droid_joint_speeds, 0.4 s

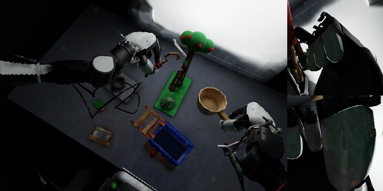R joints -18 -59 53 110 49 -131, 462 -146 122, 18 69 -70, -90 41 17, 16, tips 35 92 71, 35 51 76, 22 75 8, 38 73 -4, 53 71 -16. L joints 16 -52 52 85 40 -62, 494 145 182, 21 -77 -61, 97 26 1, 15, tips 28 -93 77, 26 -51 79, 19 -74 16, 36 -73 4, 52 -73 -8. Camera 186 16 740, 32 19 -93, 51 -86 0

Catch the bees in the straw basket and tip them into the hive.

[-0.31, -0.36, 0.29, -1.13, -0.69, 0.68, 1.00, 0.000, 0.000, 0.000, 0.000, 0.000, 0.000, 0.000, 0.000, 0.000, 0.000, 0.000, 0.000, 0.000, 0.000, 0.000, 0.00, 0.00, 0.00, 0.00, 0.00, 0.00, 1.00, 0.000, 0.000, 0.000, 0.000, 0.000, 0.000, 0.000, 0.000, 0.000, 0.000, 0.000, 0.000, 0.000, 0.000, 0.000]
